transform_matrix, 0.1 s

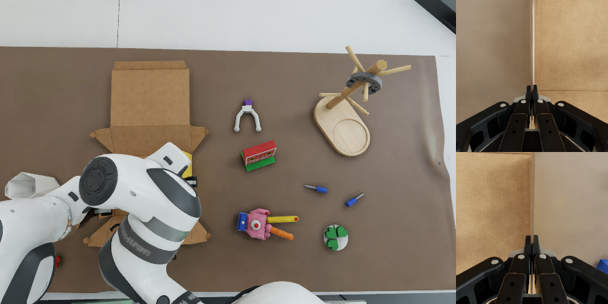R 474 113 86, 1 -17 -98, 5 -98 18, 4. L 407 337 88, 3 4 -100, 3 -100 -4, 4. Camera 462 0 751, 15 -2 -99, 1 -100 2
right matrix: 0.999 0.047 0.012 0.474 0.048 -0.983 -0.175 0.113 0.003 0.175 -0.985 0.086; gripper: 0.004
left matrix: 0.999 0.032 0.030 0.407 0.031 -0.999 0.039 0.337 0.031 -0.038 -0.999 0.088; gripper: 0.004

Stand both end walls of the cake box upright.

right matrix: 0.999 0.049 0.010 0.471 0.050 -0.986 -0.159 0.123 0.002 0.159 -0.987 0.084; gripper: 0.000
left matrix: 0.999 0.049 -0.007 0.401 0.050 -0.989 0.142 0.334 0.000 -0.142 -0.990 0.082; gripper: 0.000
